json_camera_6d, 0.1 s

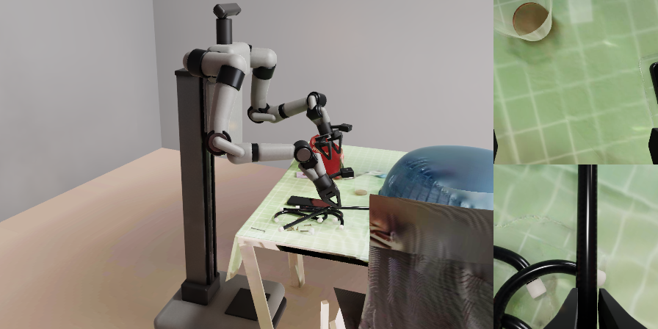R 321 144 1713, 56 78 29, 2 34 -94, 12. L 358 -43 1998, 34 93 9, -56 28 -78, 89. Base. Camera 813, 0 -94 -34
{"right": {"position": [0.321, 0.144, 1.713], "rotation": [0.832, -0.527, -0.176, 0.018, 0.342, -0.940], "gripper": 0.012}, "left": {"position": [0.358, -0.043, 1.998], "rotation": [0.755, -0.217, -0.618, -0.557, 0.284, -0.780], "gripper": 0.089}, "base": [0.000, 0.000, 0.000]}

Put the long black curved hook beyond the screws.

{"right": {"position": [0.344, 0.154, 1.700], "rotation": [0.837, -0.491, -0.243, -0.072, 0.342, -0.937], "gripper": 0.000}, "left": {"position": [0.358, -0.043, 1.998], "rotation": [0.755, -0.217, -0.619, -0.558, 0.283, -0.780], "gripper": 0.089}, "base": [0.000, 0.000, 0.000]}
